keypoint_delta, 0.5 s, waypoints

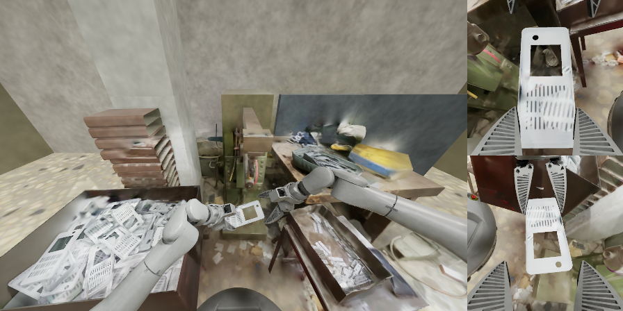R 147 572 448, -50 82 27, -17 -40 90, 118. L -15 637 441, 40 78 48, 25 41 -88, 94. Base. Camera 1405, 0 50 86, 100 0 0

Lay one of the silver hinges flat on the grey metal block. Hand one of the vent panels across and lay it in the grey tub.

R491500495504504498493496502 L512506506494494510511507482 B500500501
